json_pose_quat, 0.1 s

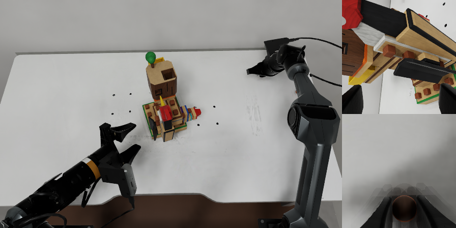R 582 -351 17, 41 7 -91, 18 -98 0, 19. L 245 107 210, 69 -61 -38, -54 -8 -84, 65. Camera -1 4 850, 44 0 -90, -2 -100 -1
{"right": {"position": [0.582, -0.351, 0.017], "rotation": [0.020, -0.973, -0.086, -0.213], "gripper": 0.019}, "left": {"position": [0.245, 0.107, 0.210], "rotation": [0.114, -0.495, 0.668, -0.544], "gripper": 0.065}}

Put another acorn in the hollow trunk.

{"right": {"position": [0.579, -0.347, 0.047], "rotation": [0.018, -0.973, -0.087, -0.214], "gripper": 0.014}, "left": {"position": [0.245, 0.107, 0.211]}}
